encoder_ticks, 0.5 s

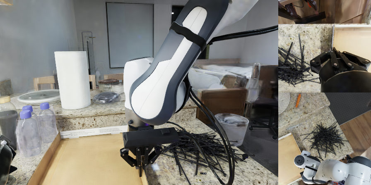R joints 11 4 17 -147 -3 151 46, 396 215 31, 0 0 -100, 25 97 0, 7. Camera 1 412 399, 87 -42 -25, -44 -90 -1
2178,2091,2239,378,2011,3769,2577,7

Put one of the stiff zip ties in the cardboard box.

2160,2000,2228,401,2065,3654,2503,67
